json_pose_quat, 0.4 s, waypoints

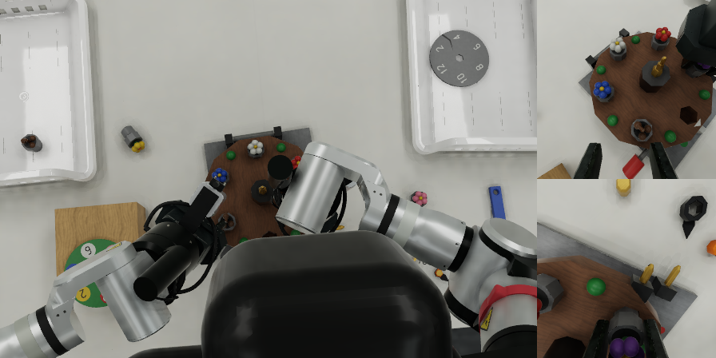R 281 -65 84, 1 -1 -100, -86 -52 0, 30. L 267 107 146, 45 -37 -81, -64 -77 -1, 41. Camera 134 10 1181, 18 -1 -98, -7 -100 0
{"right": {"position": [0.281, -0.065, 0.084], "rotation": [0.003, 0.871, -0.492, 0.008], "gripper": 0.030}, "left": {"position": [0.267, 0.107, 0.146], "rotation": [0.102, 0.894, -0.324, 0.291], "gripper": 0.041}}

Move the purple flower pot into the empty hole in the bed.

{"right": {"position": [0.281, -0.063, 0.075], "rotation": [0.006, 0.872, -0.489, 0.013], "gripper": 0.000}, "left": {"position": [0.266, 0.107, 0.146], "rotation": [0.105, 0.895, -0.323, 0.290], "gripper": 0.042}}
